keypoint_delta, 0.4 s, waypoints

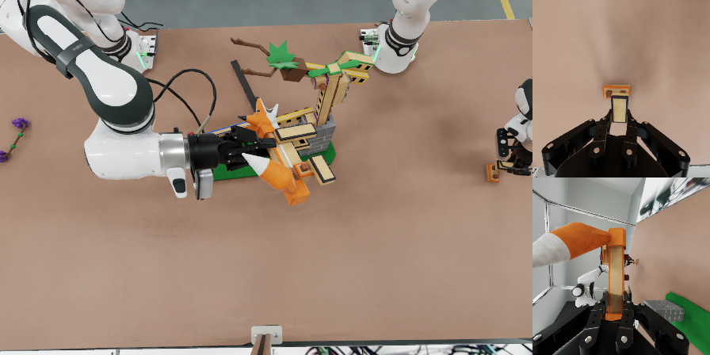R -7 632 300, 95 25 17, -21 96 -21, 31. L 794 985 395, 25 97 -4, 17 0 99, 31. Camera 1046, -2 94 34, 100 2 0

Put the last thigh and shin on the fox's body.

R500500500494529494507471506 L498505503497500471508500532
